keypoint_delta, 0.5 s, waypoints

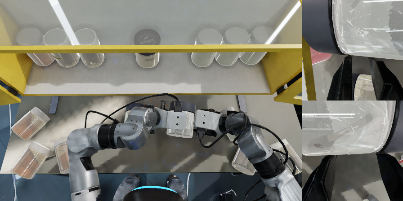R 148 639 212, -56 77 32, 17 -27 95, 48. L 49 629 226, 43 84 34, -9 41 -91, 19. Camera 805, 0 91 41, 100 0 0

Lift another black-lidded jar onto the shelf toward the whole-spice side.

R502433495494483561484430545 L517442481507459581506440557
